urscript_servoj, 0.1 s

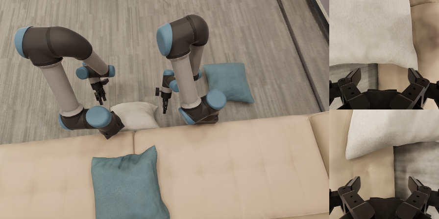R joints -242 -50 146 -149 -66 -70, 90 -46 293, -66 21 -72, 73 -9 -68, 85. L joints -128 -58 135 -118 -101 87, 202 389 338, -76 -10 -64, -65 3 76, 85. Camera -294 10 1534, 30 -5 -95, -15 -99 0
servoj([-4.2217, -0.8779, 2.5556, -2.5930, -1.1495, -1.2253]) # right
rq_move(0) # right
servoj([-2.2255, -1.0142, 2.3624, -2.0641, -1.7587, 1.5250]) # left
rq_move(1) # left

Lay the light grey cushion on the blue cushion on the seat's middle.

servoj([-4.2739, -0.8054, 2.5373, -2.6189, -1.1319, -1.2644]) # right
servoj([-2.1730, -0.9335, 2.3244, -2.0984, -1.7491, 1.5682]) # left
rq_move(0) # left
